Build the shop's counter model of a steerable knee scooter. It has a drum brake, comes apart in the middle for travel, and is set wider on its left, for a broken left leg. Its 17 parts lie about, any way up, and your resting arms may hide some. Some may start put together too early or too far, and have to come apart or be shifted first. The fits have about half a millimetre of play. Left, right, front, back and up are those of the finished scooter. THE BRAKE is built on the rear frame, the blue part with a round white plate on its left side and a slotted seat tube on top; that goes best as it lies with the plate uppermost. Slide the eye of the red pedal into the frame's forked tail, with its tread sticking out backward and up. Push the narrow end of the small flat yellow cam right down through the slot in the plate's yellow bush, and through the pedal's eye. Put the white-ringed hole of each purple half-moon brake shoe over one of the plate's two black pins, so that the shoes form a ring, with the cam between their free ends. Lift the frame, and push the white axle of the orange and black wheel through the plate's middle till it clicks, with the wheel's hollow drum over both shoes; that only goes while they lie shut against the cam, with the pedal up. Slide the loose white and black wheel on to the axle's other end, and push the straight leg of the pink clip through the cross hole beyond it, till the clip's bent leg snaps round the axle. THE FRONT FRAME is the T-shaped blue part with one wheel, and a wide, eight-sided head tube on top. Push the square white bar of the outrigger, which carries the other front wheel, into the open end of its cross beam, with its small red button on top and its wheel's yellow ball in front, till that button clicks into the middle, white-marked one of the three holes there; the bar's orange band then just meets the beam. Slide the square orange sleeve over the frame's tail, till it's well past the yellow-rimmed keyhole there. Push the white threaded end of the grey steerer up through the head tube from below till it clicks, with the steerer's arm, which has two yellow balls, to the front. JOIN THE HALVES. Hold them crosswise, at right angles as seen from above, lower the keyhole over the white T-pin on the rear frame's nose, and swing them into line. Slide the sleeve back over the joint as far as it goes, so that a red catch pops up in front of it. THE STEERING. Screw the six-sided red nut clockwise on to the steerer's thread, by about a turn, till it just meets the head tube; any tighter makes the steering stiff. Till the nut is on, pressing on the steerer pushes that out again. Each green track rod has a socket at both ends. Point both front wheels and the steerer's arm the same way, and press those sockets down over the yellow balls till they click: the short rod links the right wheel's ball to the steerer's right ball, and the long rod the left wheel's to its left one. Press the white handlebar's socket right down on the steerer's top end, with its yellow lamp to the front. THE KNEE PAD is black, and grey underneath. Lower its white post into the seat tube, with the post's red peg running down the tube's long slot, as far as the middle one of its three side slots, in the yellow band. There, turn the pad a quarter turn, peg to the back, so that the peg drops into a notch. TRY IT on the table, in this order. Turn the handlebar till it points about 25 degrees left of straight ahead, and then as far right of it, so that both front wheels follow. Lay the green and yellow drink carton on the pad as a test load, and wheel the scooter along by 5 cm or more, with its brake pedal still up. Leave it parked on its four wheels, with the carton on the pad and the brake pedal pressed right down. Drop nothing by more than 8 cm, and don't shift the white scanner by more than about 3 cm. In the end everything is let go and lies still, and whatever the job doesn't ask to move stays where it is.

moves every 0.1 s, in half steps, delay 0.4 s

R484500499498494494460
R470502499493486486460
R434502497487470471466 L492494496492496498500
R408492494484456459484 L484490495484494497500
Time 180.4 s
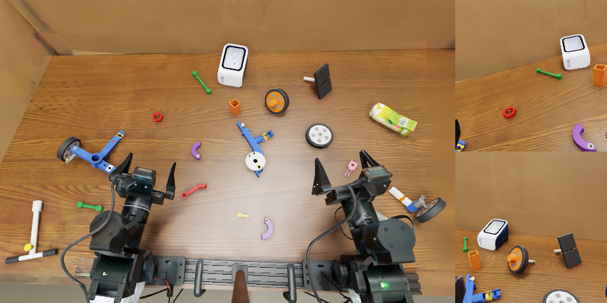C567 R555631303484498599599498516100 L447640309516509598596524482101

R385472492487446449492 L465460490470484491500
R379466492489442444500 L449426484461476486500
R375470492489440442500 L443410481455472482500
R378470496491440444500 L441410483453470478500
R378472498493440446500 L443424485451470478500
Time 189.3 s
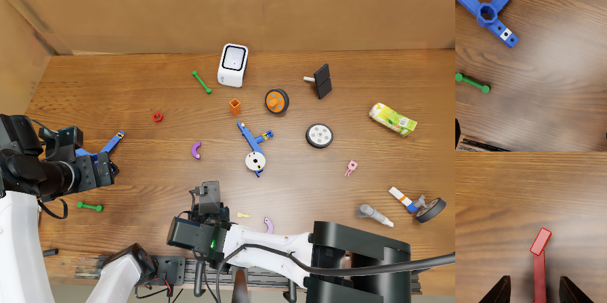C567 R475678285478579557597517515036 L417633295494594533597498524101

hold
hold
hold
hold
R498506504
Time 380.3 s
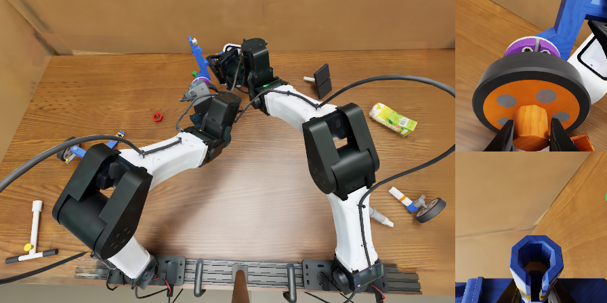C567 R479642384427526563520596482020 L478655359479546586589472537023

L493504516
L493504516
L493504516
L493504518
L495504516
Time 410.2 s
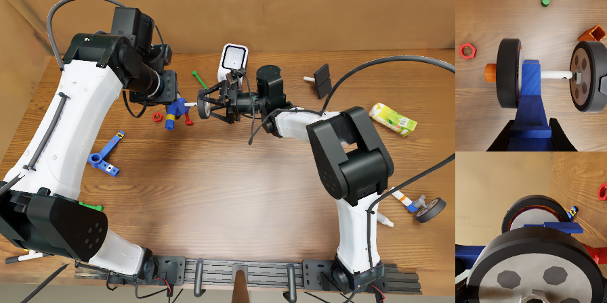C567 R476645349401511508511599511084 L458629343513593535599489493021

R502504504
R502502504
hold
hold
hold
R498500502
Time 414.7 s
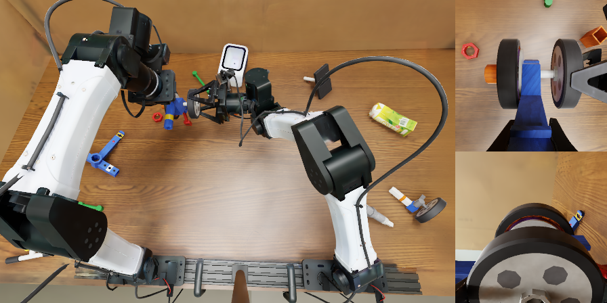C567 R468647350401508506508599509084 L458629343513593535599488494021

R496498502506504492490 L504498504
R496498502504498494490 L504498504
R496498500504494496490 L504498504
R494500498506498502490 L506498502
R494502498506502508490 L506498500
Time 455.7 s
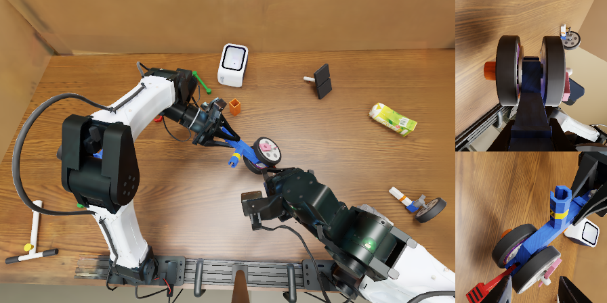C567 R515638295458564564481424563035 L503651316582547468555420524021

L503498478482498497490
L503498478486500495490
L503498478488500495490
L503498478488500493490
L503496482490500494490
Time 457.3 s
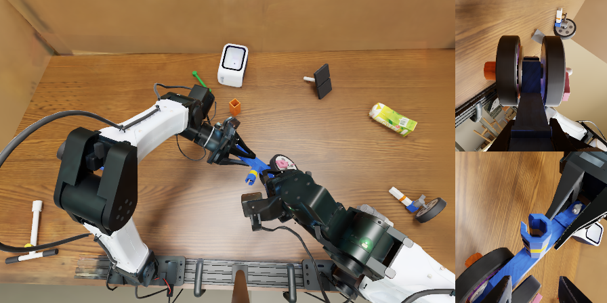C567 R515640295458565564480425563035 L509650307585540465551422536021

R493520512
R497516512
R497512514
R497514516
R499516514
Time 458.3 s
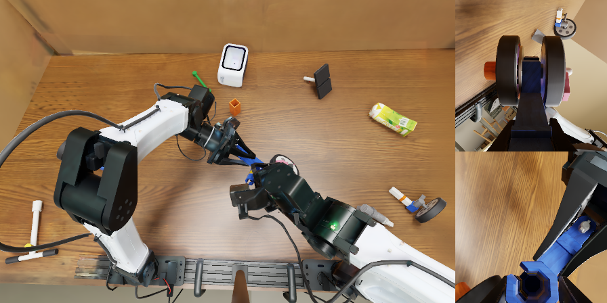C567 R510647301459564565481424563035 L509650307585540465551422536021

R502504502
hold
hold
hold
hold
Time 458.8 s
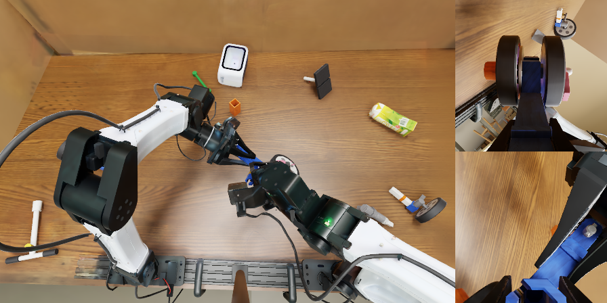C567 R509648302459564565481424563035 L509650307585540465551422536021

hold
hold
hold
hold
R502498502502502500465
R502498502502502500465
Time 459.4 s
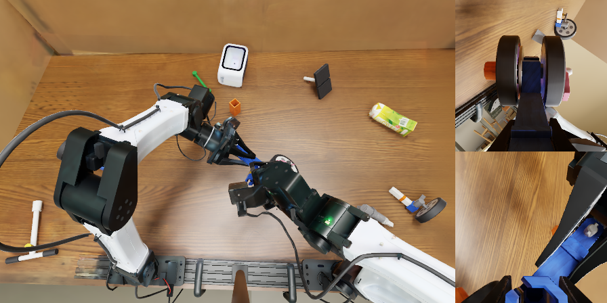C567 R509648302458565564480425563035 L509650307585540466552422536021

R500498502502502500480
R500498500502500500480
R500498500502500502480
hold
hold
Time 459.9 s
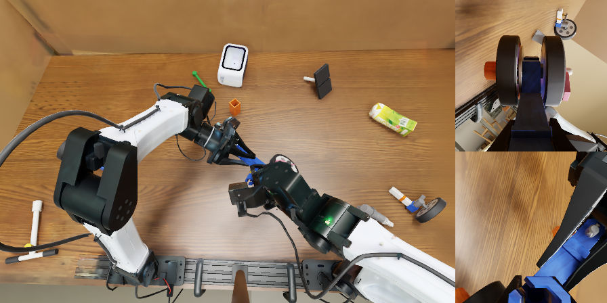C567 R509648302458565564480425563020 L509650307585541466552422535021

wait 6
L500498500498500500514
L500498502498500500510
L500498502498500500508
R498494502 L498506504
R498494502 L498506506
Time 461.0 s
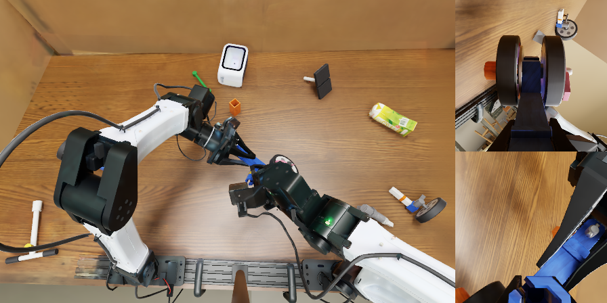C567 R509649302458564564480425562020 L509650307585541466552422535022

R498494502 L498506506
R498494502 L499510514
R498494502 L497514520
R498494502 L489510523
R498498502 L481508523
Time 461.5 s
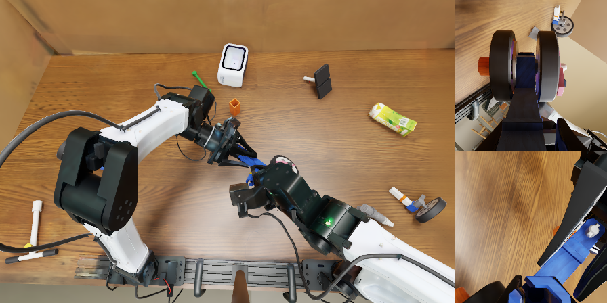C567 R509649302458564564480425563020 L509649307585538465550422537031

L463500524
L451492528
L455492526508500498500
L465498522510502498500
L479508515508504498500
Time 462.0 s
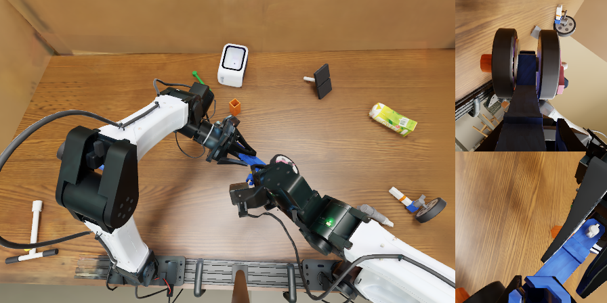C567 R509648302458563565480424562020 L507647308584540464553424538031

L488516511506504500500
L492522508
R498496502 L494524508
R498496502 L494524508
R498494502 L494524508
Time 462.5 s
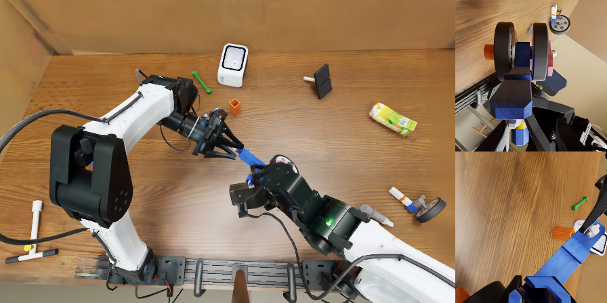C567 R509649302458564564480424562020 L501642310585539465551421535031

R498494502 L494520506
R498494502 L494512504
R498496502 L498506502
hold
hold
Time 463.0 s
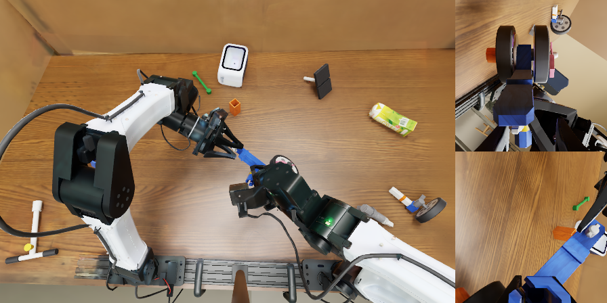C567 R509649302458564564480425563020 L500644311585540464551422535031

hold
R513502511492508504490
R523506521486514509490
R550516542469528520490
R565526555453536528490
R575530564442544539490
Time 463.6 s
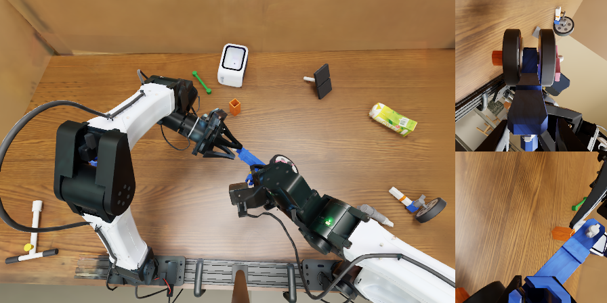C567 R509648303458564564480425563020 L500645311584540464552422535031

R571530565438546545490
R565528563438546551490
R561528563438546553490
R561526563438546553490
R561526563438548553490
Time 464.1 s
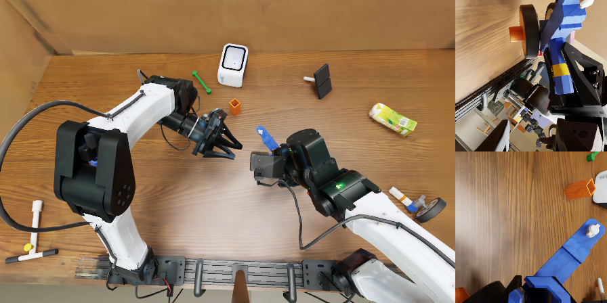C567 R527654317469577555512445583020 L500645311584540464552422535031

R561524567440550553490
R561524569442552553490
R551536560450546548490
R538548550456540544490
R513550523470528534490
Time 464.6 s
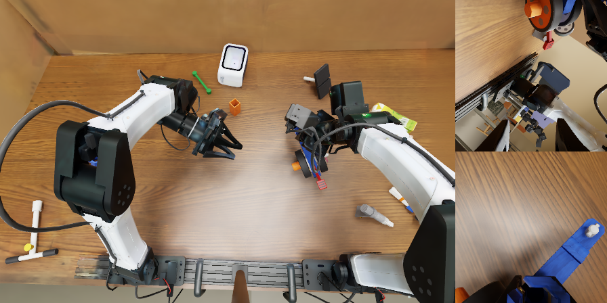C567 R547660333464588532553491584020 L500645311584540464552422535031

R496546506481518527490
R484524495489510521490
R482512491493506516490
R483508489493504514490
R483508489493504512490
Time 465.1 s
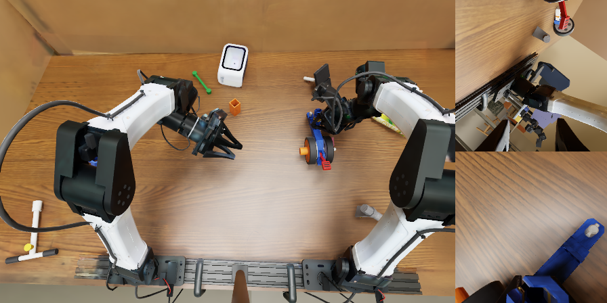C567 R558670344455587521571521567020 L500645311584540464552422535031

R483508487493504512490
R485508487493504512490
R487510487492502510490
R489510486492500508490
R493510488494500504490
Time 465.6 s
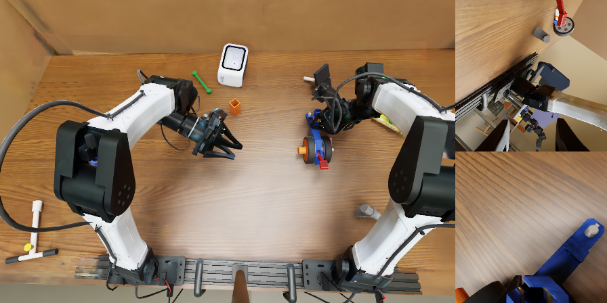C567 R558670344453586521571523566020 L500645311584540464552422535031

R498506490
R500504490
R500504492
R500502494
R502502494
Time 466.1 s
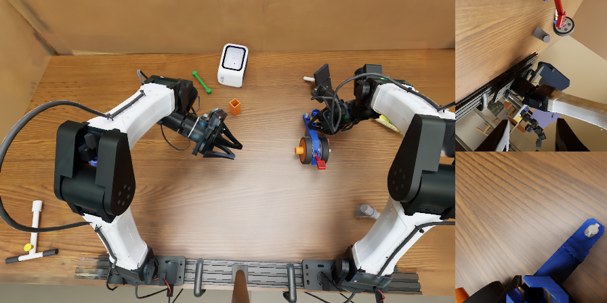C567 R556671344449584520571527565020 L500645311584540464552422535031

R502502496
R502502496
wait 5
R500502498500500500527
R500500500500500500527
R502476510506498498521
R505446528516498495500
R509438528518498495500
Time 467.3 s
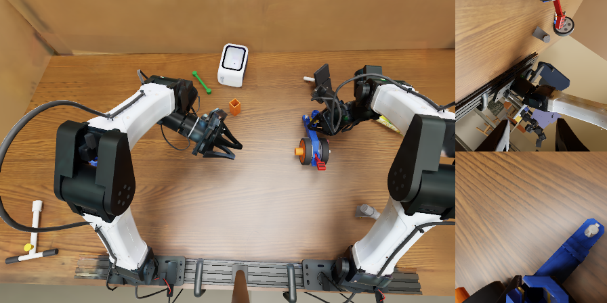C567 R556672343449584519570528565025 L500645311584540464552422535031

R515432529520498495500
R521436527518498495500
R525446523516498497500
R523452521514498497500
R521454521514498497500
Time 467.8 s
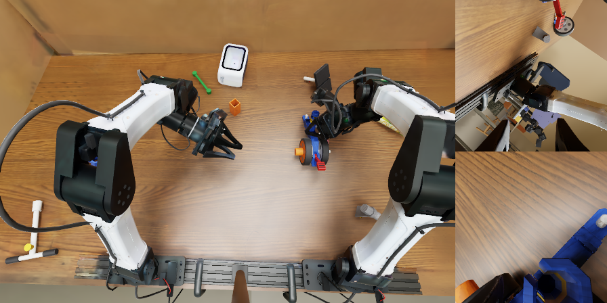C567 R556670341448584517570531564046 L500645311584540464552422535031

R517458521514496497500
R517462519514496497500
R515466521514498497500
R511466523514498497500
R507466526514496497500
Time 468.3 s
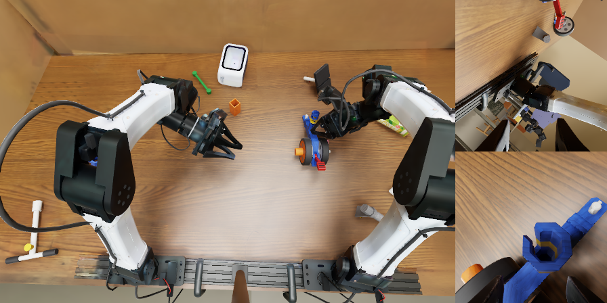C567 R559667339448584515571533562046 L500645311584540464552422535031

R507466526516496497500
R507466530516496497500
R507466528516498497500
R505470522512498497500
R503480514508498500500
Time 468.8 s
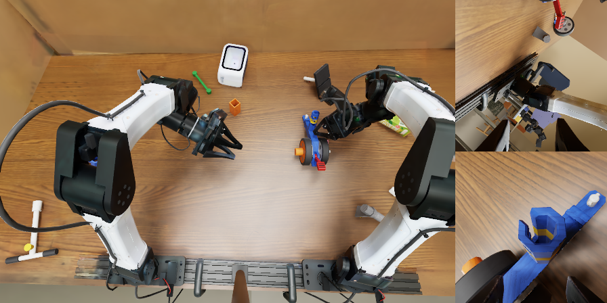C567 R560667338448584514571533562046 L500645311584540464552422535031

R500488508
R500496502
hold
hold
L482502501496492504537
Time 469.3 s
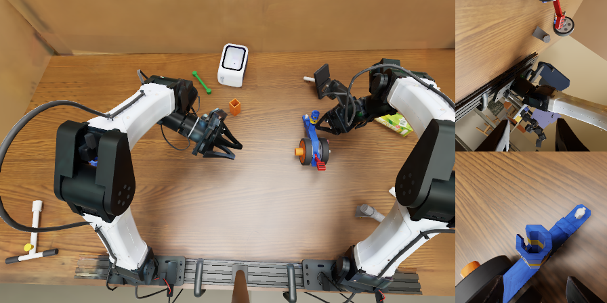C567 R561663341449584519571529565046 L500645311584540464552422535031

L466504504494486508537
R514496489496500496500 L424508508489470519518
R527494477492498492500 L390504511487458529500
R564490455483494485500 L366500512486448537500
R593490437475490477500 L360502513484446541500
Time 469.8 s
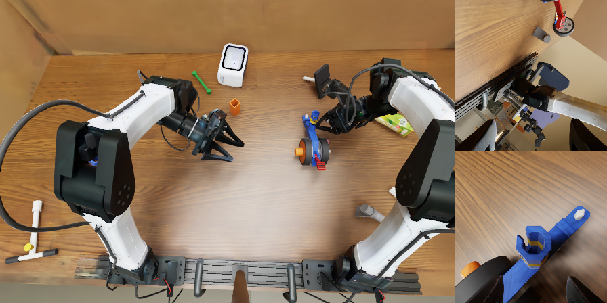C567 R561663341449584519570529565046 L499646311585540465552424539067

R617492428470486469500 L358510509480446545500
R624502424468482465500 L356516507478446547500
R626520416462478464500 L354518505476444547500
R628536410458478464500 L352518501474444547500
R630554406454476464500 L350518499472444547500
